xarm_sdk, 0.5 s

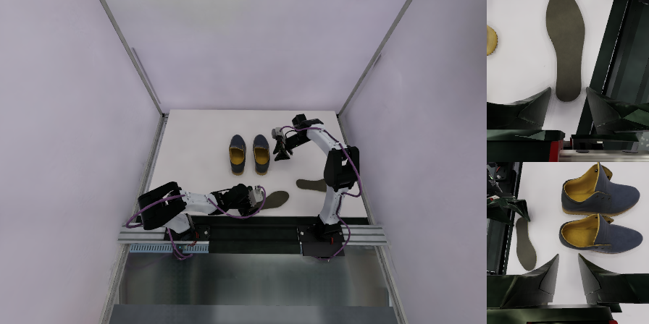R 355 -109 126, -14 81 -56, 99 8 -13, 40. L 128 9 20, 20 -72 -66, -97 -26 0, 76. Camera -156 48 946, 50 0 -87, 1 -100 0
right.set_servo_cartesian([354.6, -108.8, 126.2, -167.2, -54.6, 84.2])
right.set_gripper_position(388)
left.set_servo_cartesian([127.9, 8.7, 19.7, -179.8, -48.6, -75.0])
left.set_gripper_position(738)

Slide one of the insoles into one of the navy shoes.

right.set_servo_cartesian([380.0, -177.5, 159.1, -174.6, -65.6, 76.0])
left.set_servo_cartesian([128.1, 8.3, 18.7, -179.9, -48.7, -74.9])
left.set_gripper_position(751)
